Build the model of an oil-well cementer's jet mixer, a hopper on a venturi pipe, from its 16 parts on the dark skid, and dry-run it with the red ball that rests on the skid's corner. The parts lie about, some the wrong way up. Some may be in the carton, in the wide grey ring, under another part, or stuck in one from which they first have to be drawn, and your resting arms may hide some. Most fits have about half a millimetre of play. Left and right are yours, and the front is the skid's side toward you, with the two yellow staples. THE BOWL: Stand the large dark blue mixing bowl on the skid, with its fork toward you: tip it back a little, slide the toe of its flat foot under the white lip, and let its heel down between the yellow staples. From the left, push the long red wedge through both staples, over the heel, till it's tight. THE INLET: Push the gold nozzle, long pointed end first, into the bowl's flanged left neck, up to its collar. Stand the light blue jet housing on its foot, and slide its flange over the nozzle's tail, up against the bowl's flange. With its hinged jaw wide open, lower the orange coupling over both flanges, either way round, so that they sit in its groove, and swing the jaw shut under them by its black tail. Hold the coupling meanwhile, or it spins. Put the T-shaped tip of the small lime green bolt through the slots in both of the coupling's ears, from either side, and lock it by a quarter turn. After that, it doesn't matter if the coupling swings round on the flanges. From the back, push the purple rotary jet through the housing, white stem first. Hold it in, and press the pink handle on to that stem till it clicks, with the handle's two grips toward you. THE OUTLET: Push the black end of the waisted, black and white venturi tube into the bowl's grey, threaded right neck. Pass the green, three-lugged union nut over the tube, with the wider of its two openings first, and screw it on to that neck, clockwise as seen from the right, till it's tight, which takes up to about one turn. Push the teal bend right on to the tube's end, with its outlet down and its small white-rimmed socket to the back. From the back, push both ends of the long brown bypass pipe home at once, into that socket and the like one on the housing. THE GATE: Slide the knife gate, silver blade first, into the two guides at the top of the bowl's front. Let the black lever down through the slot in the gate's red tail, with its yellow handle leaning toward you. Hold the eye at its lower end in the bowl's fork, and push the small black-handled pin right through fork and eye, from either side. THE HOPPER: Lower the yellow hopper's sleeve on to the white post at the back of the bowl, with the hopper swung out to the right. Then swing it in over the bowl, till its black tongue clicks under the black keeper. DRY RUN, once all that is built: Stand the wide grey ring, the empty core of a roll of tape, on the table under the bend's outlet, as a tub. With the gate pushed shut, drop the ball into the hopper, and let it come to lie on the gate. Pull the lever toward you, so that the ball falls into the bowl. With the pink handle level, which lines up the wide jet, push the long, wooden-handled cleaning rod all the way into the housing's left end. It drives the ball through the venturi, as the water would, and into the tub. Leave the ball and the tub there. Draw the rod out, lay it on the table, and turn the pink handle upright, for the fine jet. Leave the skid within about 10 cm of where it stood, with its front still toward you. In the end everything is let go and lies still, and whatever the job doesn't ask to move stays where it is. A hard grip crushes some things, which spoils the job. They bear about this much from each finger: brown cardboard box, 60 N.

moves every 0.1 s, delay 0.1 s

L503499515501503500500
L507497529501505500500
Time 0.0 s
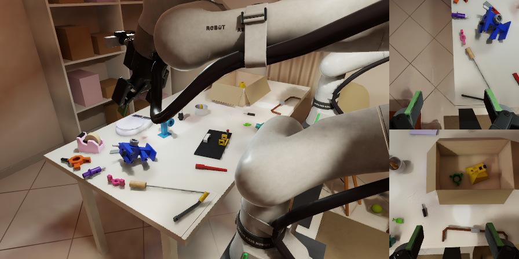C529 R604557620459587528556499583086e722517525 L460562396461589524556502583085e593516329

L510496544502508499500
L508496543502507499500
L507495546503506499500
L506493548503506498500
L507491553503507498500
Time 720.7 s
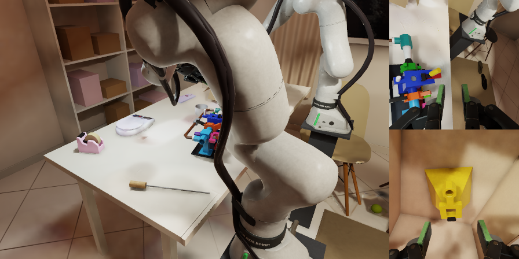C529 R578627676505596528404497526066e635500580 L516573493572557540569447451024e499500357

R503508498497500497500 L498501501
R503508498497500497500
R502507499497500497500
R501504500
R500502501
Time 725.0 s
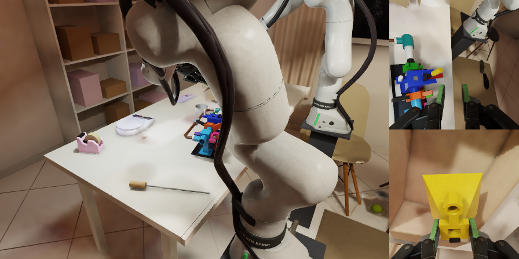C529 R575607674503597525403497523041e646495579 L515573493571558540570448451024e499500357

R509492495500503496490
R508494495500503496490
R508494495500502496490
R506493496
R504493498
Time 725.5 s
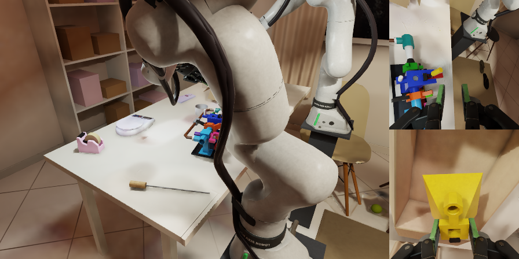C529 R576606673506597525403499525041e648495578 L515573493571558540570448451024e499500357

R503494500
R502497501
hold
hold
R499502500
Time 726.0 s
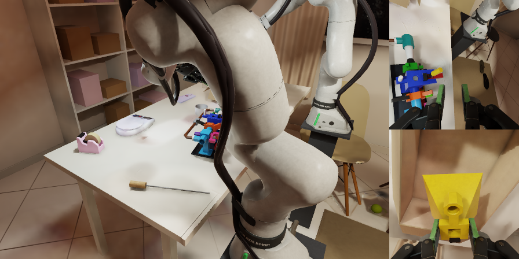C529 R577604673507597525403500526041e649494578 L515573493571558540570448451024e499500357

R499502500
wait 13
R496494487495501502490 L505503502
R493488473490502503490 L509507504
R490483459485502504490 L512510506
R490482462486501503490 L511509507
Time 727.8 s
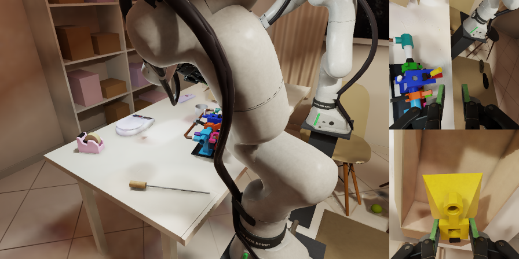C529 R576604670507598521404501527041e649494577 L516574493571558539570448450024e499500357

R490479458485501504490 L507507508
R491478455484501504490 L503505507
R490477450482502505490 L501504507
R492480459486501504490 L500504507
R491480458485501504490 L500504507
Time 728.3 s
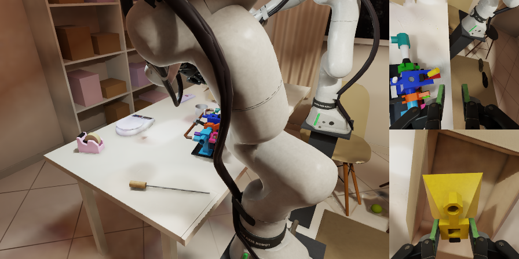C529 R573599656504600503405503530041e652493576 L519575493572558539569448450024e499500358

R491480456484501504490 L501503506
R490479450482501505490 L501502504
R491481460486501504490 L500500502
R491482458485501504490 L499500501
R490483455484501504490
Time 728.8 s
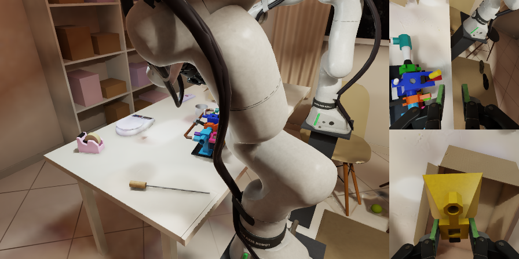C529 R570594642501599486405505532041e655492574 L519576495571558540570448451024e499501358

R489483449482502504490
R491485459486501504490
R491487458486501504490
R490488455484501504490
R489489448482502504490
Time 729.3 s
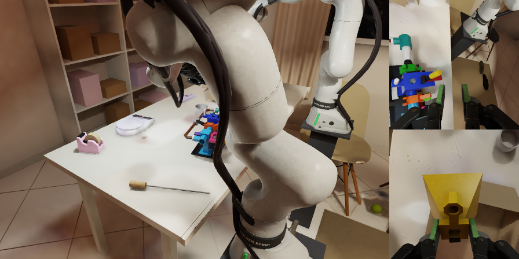C529 R567591628497595469406508533041e656492573 L519576495571558540570448451024e499501358

R492490458486501503490
R492492457485501503490
R492494453484502503490
R491495447482502504490
R493496456486502503490
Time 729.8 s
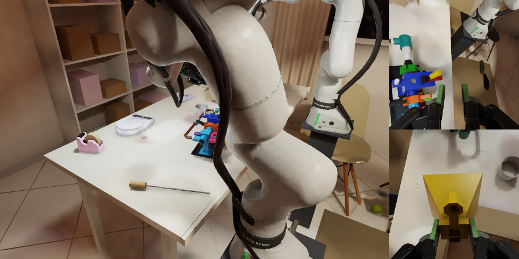C529 R563589613494588452407512534041e656492573 L519576495571558540570448451024e499500359

R493496455485502503490
R493495453484502503490
R491494447482502503490
R494494457485502503490
R493495456485502503490
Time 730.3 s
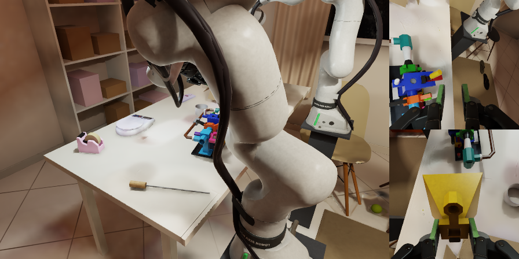C529 R560589598491578438407517534041e655492572 L519576495571558540570448451024e499500359

R492495454484502503490
R491495449482502503490
R493495458485501502490
R493496458485501502490
R492496456484501503490
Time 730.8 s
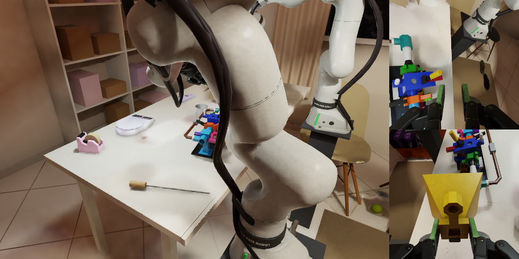C529 R557588583489566426408521533041e654492572 L519576495571558540570448451024e499500359

R490496451482501503490
R492497460485501503490
R492497459485501502490
R491496457483501502490
R490495451481501503490
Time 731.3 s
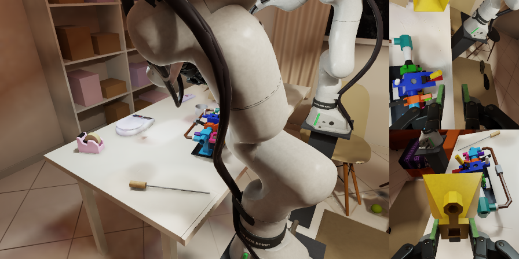C529 R554588568486552415408526530041e652492571 L518576495571558540570448451024e499500359

R492497461485501503490
R492498460485501502490
R492496458484501502490
R491494452482501503490
R493495462485501502490
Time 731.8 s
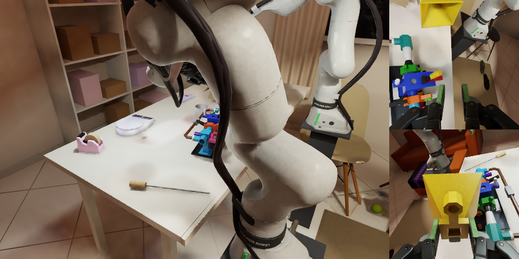C529 R551587553485535408408530526041e647493571 L518576495571558540570448451024e499500359

R492496461485501502490
R491495459483501502490
R490495454481501503490
R492497463485501502490
R492498462485501502490
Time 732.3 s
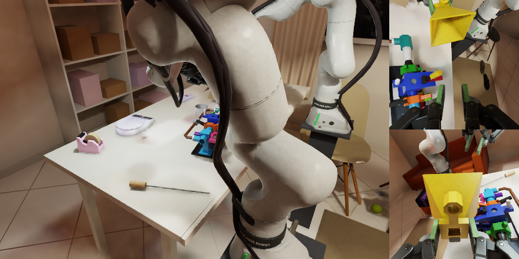C529 R548586538484517403408534521041e641495569 L518576495571558540570448451024e499500359

R491496460484501502490
R490494457482501502490
R492496464485501502490
R493497468486501502490
R493496473488501502490
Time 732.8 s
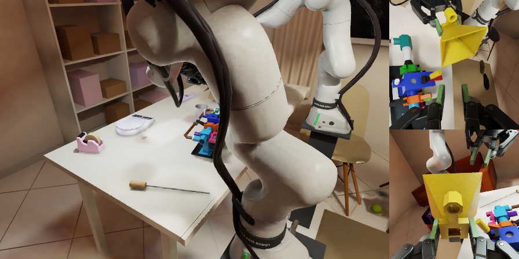C529 R545587523484500401408537515041e634498568 L519576495571558540570448451024e499500359

R493494476489502502490
R494494479490502502490
R495494482491501502490
R495495486492501502490
R495495488493501502490
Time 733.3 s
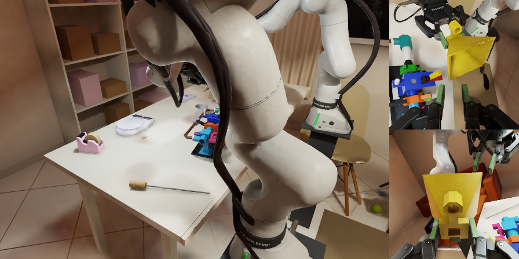C529 R543586515484490402408538511041e629501567 L519576495571558540570448451024e499500359

R495495489493501502490
R495495489494501502490
R494495488494501502490
R494495491495501502490
R495495493496501502490
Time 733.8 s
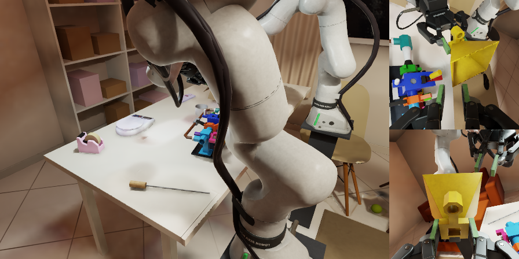C529 R543586512483486402408539510041e627502566 L519576495571558540570448451024e499500359

R496495496496501502490
R496494498497501502490
R496494498497501502490
R496495498497501502490
R497496498
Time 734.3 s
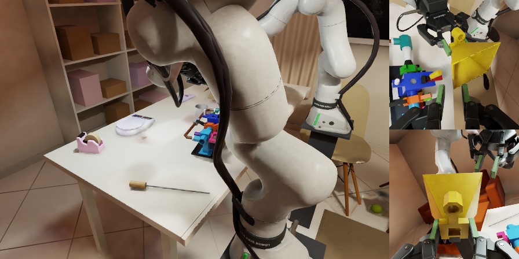C529 R542586510483484403408538510041e626503566 L519576495571558540570448451024e499500359

R498498499
hold
hold
hold
hold
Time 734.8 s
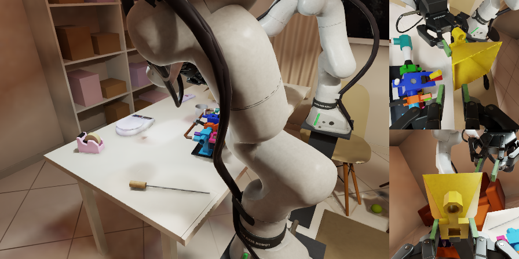C529 R541585510483482403408537509041e626503566 L519576495571558540570448451024e499500359

hold
L509506506500499499500
L517511510
L518513511500499498500
L519516513
L517517512
L515517511
L513516509
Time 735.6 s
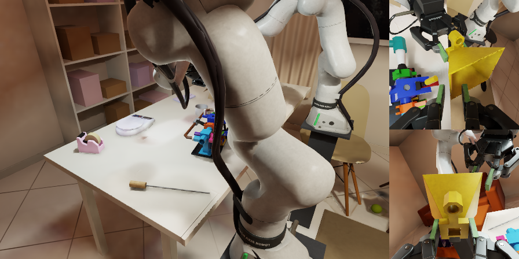C529 R541585510483481403408537510041e626503566 L524579498573556539568446451024e498501362

L509513507
L508512506
L507511506
L508512506
L509512506
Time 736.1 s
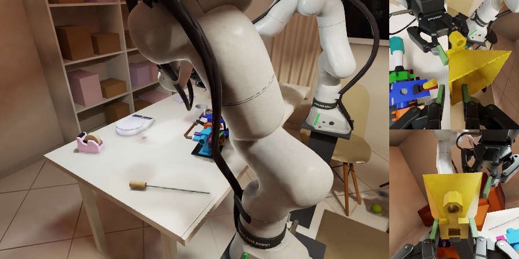C529 R541585510483481403408537509041e626503566 L527581500573556539568445452024e498501365

L509512506
L507510505
L505508504
L503507503
L502507502
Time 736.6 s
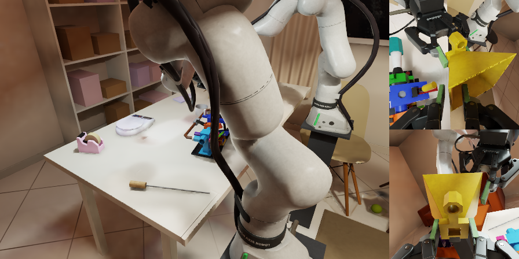C529 R541585510483481403408537509041e626503566 L529583501572557539569446452024e498501366

L502506501
L502504500
hold
hold
L501498501
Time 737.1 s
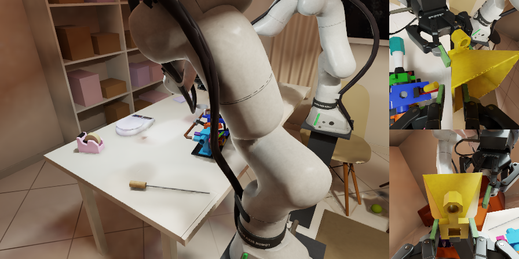C529 R541585510483481403408537509041e626503566 L530585501571557540570447451024e498502366

L501498501
L501498501
hold
hold
hold
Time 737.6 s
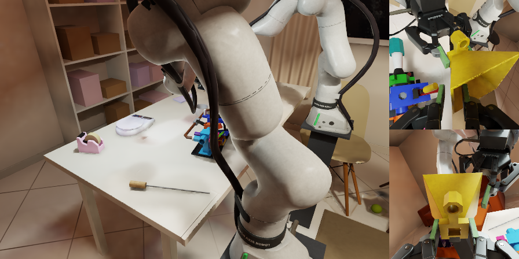C529 R541585510483481403408537509041e626503566 L530584501572556541569447451024e497502366

hold
hold
L499500500500500501475
L499500500500500501475
L499500500500500501478
L499500500500500500489
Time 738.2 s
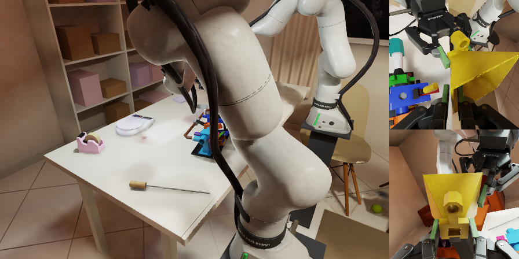C529 R541585510483481403408537509041e626503566 L530584502572556541569447451008e497502366

L500500499500501500495
L500500499500501500495
L500500499500501500495
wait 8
R500500500501500500516
R500500500501500500516
R500501500501500500516
